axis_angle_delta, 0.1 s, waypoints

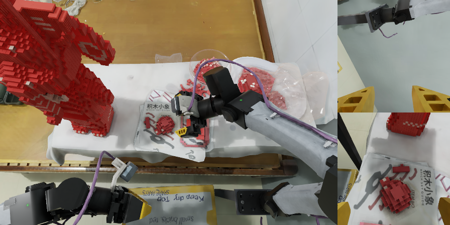R 258 -14 132, -6 80 -60, 99 11 5, 85. L 5 72 197, -15 -93 -32, -14 -30 94, 35. Camera 61 15 747, 33 0 -94, 0 -100 0

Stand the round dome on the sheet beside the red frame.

right position: -4.0 -8.0 1.0; rotation: -0.62 0.25 -0.74 14.6; gripper: 8.5
left position: 0.0 -0.1 -0.1; rotation: -0.07 0.96 0.26 0.4; gripper: 3.6
